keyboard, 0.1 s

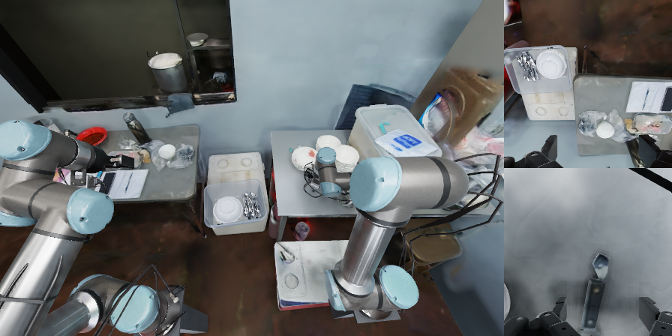R 337 947 652, 14 96 23, -86 0 51, 80. L -440 536 437, -2 87 49, -100 2 -7, 88. Camera 971, -1 78 62, 100 1 0

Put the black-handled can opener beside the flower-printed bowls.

R> f1
